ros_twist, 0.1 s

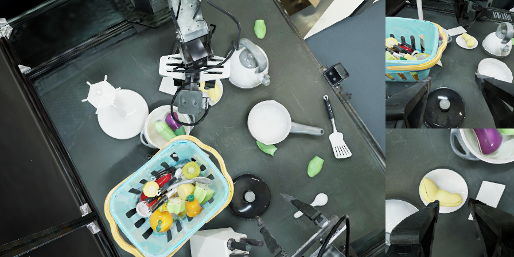R 41 -148 92, 3 12 -99, 82 -57 -5, 38. L 54 175 173, 16 -93 -34, -97 -21 12, 59. Camera 162 39 759, -9 -15 -99, -86 50 0

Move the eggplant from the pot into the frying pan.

right_twist: {linear: {x: 0.020, y: 0.008, z: 0.011}, angular: {x: 0.00, y: 0.09, z: -0.72}}
right_gripper: {position: 0.037}
left_twist: {linear: {x: 0.000, y: 0.000, z: 0.000}, angular: {x: 0.00, y: 0.00, z: 0.00}}
left_gripper: {position: 0.059}
